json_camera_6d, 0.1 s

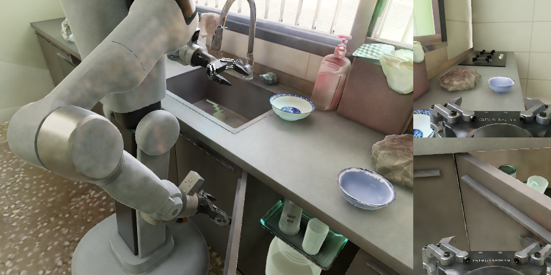R 62 237 910, 60 29 75, 59 48 -65, 101. L 112 -192 917, 77 52 -37, -62 46 -63, 101. Camera 596, 0 -81 -59
{"right": {"position": [0.062, 0.237, 0.910], "rotation": [0.546, -0.829, -0.119, 0.585, 0.480, -0.654], "gripper": 0.101}, "left": {"position": [0.112, -0.192, 0.917], "rotation": [0.161, -0.716, -0.679, -0.621, 0.462, -0.634], "gripper": 0.101}}

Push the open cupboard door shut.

{"right": {"position": [0.076, 0.238, 0.907], "rotation": [0.521, -0.847, -0.103, 0.627, 0.461, -0.628], "gripper": 0.102}, "left": {"position": [0.112, -0.192, 0.917], "rotation": [0.162, -0.717, -0.678, -0.619, 0.461, -0.635], "gripper": 0.102}}
